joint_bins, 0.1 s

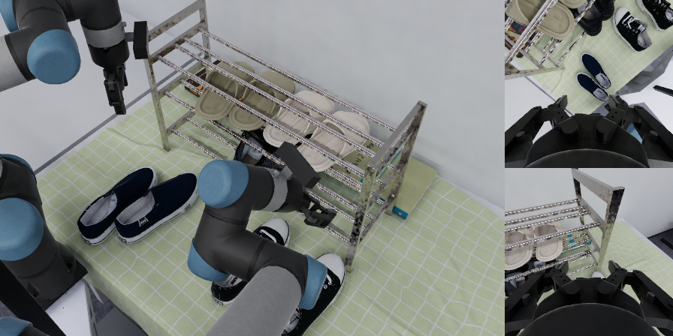R joints -167 -105 139 -167 -114 24, 422 -171 294, 70 -27 -67, -37 -93 -1, 85. L joints -205 -116 110 -83 -90 18, 329 291 364, -2 0 -100, -69 -73 1, 85. Camera -90 -412 1065, 49 40 -78, 63 -78 0

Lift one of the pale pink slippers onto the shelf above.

131 137 127 112 125 124 255 128 128 128 128 128 128 255
